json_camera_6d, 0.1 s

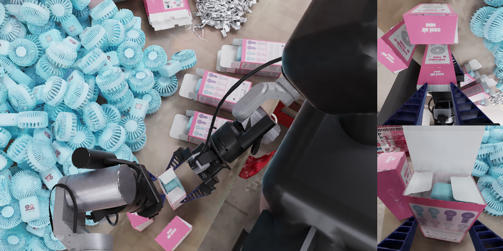R -39 168 1038, -74 66 14, -61 -75 25, 78. L -73 147 916, 26 16 95, -48 -83 28, 42. Camera 1113, 0 -32 -95
{"right": {"position": [-0.039, 0.168, 1.038], "rotation": [-0.270, -0.094, -0.958, -0.615, -0.749, 0.247], "gripper": 0.078}, "left": {"position": [-0.073, 0.147, 0.916], "rotation": [-0.836, 0.531, 0.139, -0.483, -0.831, 0.276], "gripper": 0.042}}

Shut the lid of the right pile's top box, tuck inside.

{"right": {"position": [-0.039, 0.168, 1.038], "rotation": [-0.270, -0.095, -0.958, -0.615, -0.749, 0.247], "gripper": 0.037}, "left": {"position": [-0.050, 0.138, 0.927], "rotation": [-0.837, 0.527, 0.146, -0.477, -0.834, 0.276], "gripper": 0.041}}
